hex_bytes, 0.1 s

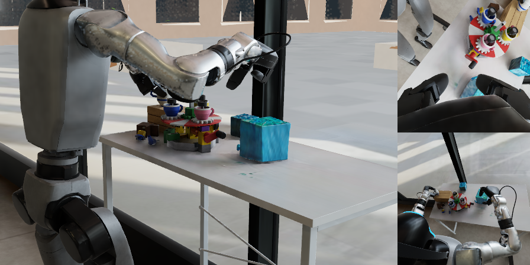R 85 173 1269, -46 77 45, 37 -29 88, 39, tips -27 54 126, -27 100 119, -53 38 50. L -97 261 1660, 70 70 -12, 18 -2 98, 47, tips 23 55 123, 27 109 126, 50 39 48. Camera 372, 0 22 97, 100 -1 0

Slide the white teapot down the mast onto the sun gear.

7F37F77EF80A7E880687A8008008008008008008008008007FC7FE803800800800FFF800800800800800800800800800
